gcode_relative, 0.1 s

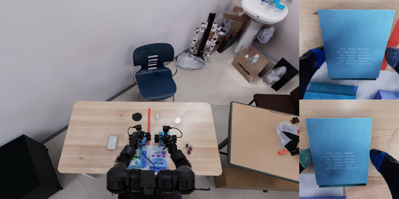R 345 -109 22, 34 0 -94, -1 -100 0, 92. L 340 82 21, 20 2 -98, 15 -99 1, 92. Camera -87 3 1370, 50 1 -86, 1 -100 0

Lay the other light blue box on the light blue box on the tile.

T1 G91 G1 X0.0 Y0.0 Z0.0 A0.0 B0.0 C0.0 S91.1
T2 G91 G1 X-0.2 Y-0.5 Z0.0 A-0.1 B0.0 C-0.1 S91.2
